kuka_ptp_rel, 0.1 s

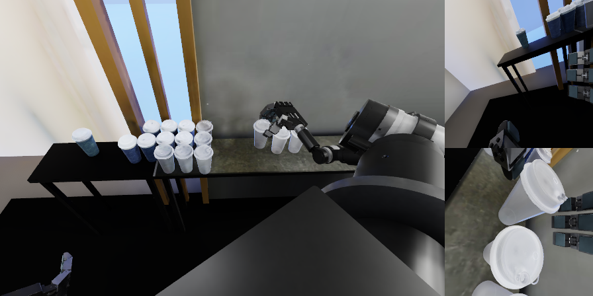R joints 92 -22 -130 -54 95 -51 8, 565 -652 180, 23 36 -90, -66 74 13, 80, tips -109 -50 141, -140 -149 135, -108 -162 138, -83 -180 130. L joints -76 -67 -141 85 -68 -109 -2, 480 412 94, 89 31 -34, 32 -95 -3, 114, tips -112 41 144, -162 176 129, -136 197 130, -109 215 121. Torso joints 119. Base. Head -34 47. Camera 29 -37 880, 57 -38 -73, -55 -83 0

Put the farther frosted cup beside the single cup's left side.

R: PTP_REL {A1 0.65, A2 -0.66, A3 -0.70, A4 1.48, A5 -0.80, A6 -0.01, A7 0.97}
R: GRIP(78.9)
